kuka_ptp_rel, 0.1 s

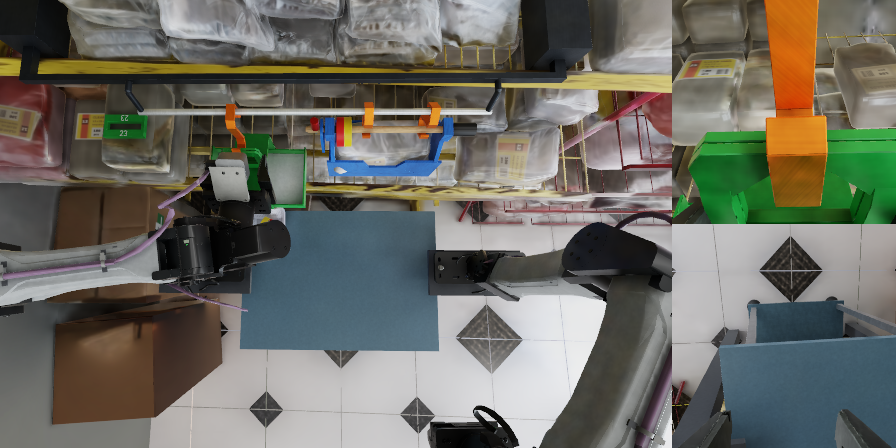R joints 150 85 88 -80 0 -29, -252 -166 235, -19 11 -98, 2 99 11, 43. L joints -80 51 31 -41 -70 -58, 185 170 198, 95 0 -30, -1 -100 -2, 64. Camera 0 -4 775, 13 2 -99, 1 -100 -2

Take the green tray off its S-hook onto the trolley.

R: GRIP(44.3)
L: PTP_REL {A1 -0.16, A2 0.23, A3 0.16, A4 -0.52, A5 -0.16, A6 -0.75}
L: GRIP(22.7)
